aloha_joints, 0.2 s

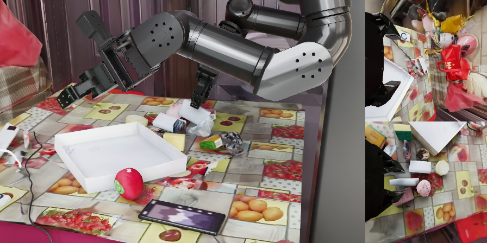R joints 26 -6 0 -125 -47 77 -43, 268 -201 77, 32 -3 -95, -11 -99 -1, 52. L joints 16 10 0 -124 5 53 -6, 462 227 197, 81 -13 -58, -16 -99 -1, 107. Camera -21 1116 510, 23 -91 -35, -97 -25 1
[0.275, 0.168, 0.000, -2.160, 0.094, 0.932, -0.102, 1.00, 0.453, -0.111, -0.004, -2.181, -0.822, 1.342, -0.745, 0.48]

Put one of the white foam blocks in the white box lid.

[0.275, 0.168, 0.000, -2.160, 0.094, 0.932, -0.102, 1.00, 0.426, -0.145, 0.036, -2.093, -0.796, 1.273, -0.709, 0.44]
